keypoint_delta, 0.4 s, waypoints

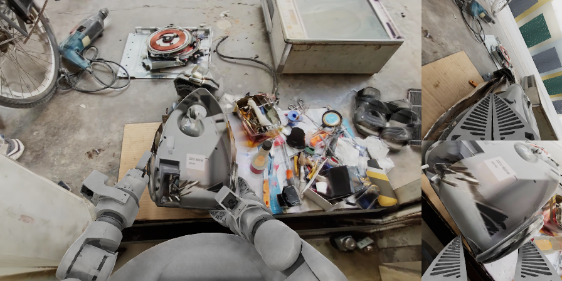R 49 699 200, -25 81 53, 65 -27 71, 119. L -186 640 309, 11 46 88, 47 -81 36, 0. Camera 827, 0 87 49, 100 0 0

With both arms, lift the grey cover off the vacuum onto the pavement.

R490487502498498501500499500 L509500492499501500499501500
